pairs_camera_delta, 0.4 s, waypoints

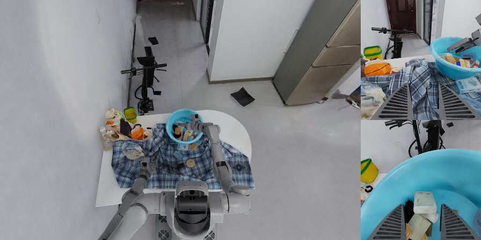R 23 30 1583, -51 -8 85, 86 -12 50, 71. L -201 245 1370, 13 -49 86, 99 12 -8, 54. Camera 1444, 0 -56 -83

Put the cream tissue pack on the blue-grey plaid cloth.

R: position x=-21 y=-3 z=+43 rotation rx=+0.1 ry=+0.0 rz=+0.0 | L: position x=+0 y=+1 z=+0 rotation rx=-0.2 ry=+0.0 rz=+0.0 grip=+1
